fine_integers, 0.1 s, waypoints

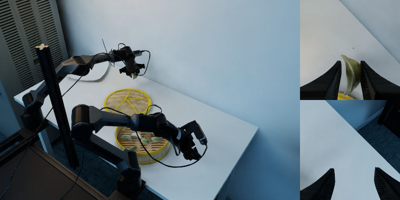R 186 -459 164, 48 -42 -77, -66 -75 1, 57. L 559 134 73, 43 20 -88, 67 -73 16, 27. Camera -473 -721 978, 63 45 -63, 58 -81 0
18629,-45879,16380,25703,-9576,9278,5677,55868,13371,7339,-27962,-11507,-7590,2658

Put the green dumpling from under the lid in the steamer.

18683,-45833,16294,25685,-9627,9304,5696,52239,11773,8204,-27999,-11451,-7637,0
